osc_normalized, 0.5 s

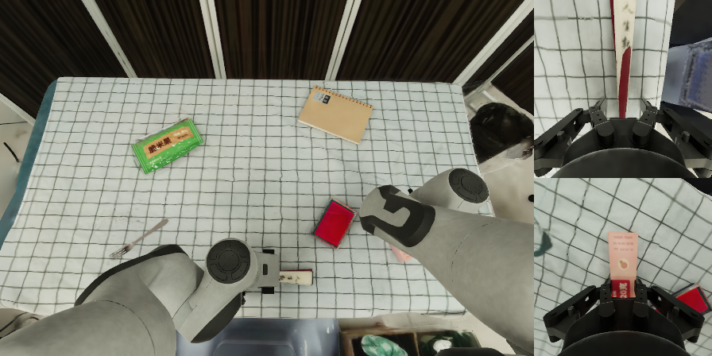R 470 -366 29, 0 0 -100, -44 90 0, 38. L 329 36 21, 0 0 -100, -100 -2 0, 68. Camera 278 -23 834, 37 1 -93, 4 -100 1

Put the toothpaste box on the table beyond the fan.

[0.044, 0.160, 0.269, -0.004, 0.003, 0.244, 1.00, 0.007, 0.074, 0.443, 0.000, 0.000, 0.000, -0.61]
